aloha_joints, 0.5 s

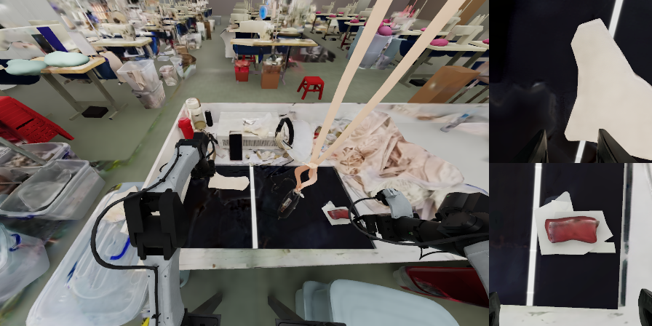R joints -43 91 78 -58 -19 -47, 297 -389 170, 46 3 -89, 13 -99 3, 97. L joints 2 135 122 -66 -2 -13, 504 218 69, 18 5 -98, 26 -96 0, 35. Camera 144 22 629, 63 2 -78, 5 -100 1
[0.039, 2.363, 2.127, -1.149, -0.040, -0.220, 0.35, -0.750, 1.584, 1.365, -1.011, -0.336, -0.822, 0.99]

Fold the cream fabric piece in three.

[0.036, 2.313, 1.888, -0.926, -0.057, -0.222, 0.34, -0.750, 1.584, 1.365, -1.011, -0.335, -0.822, 1.00]
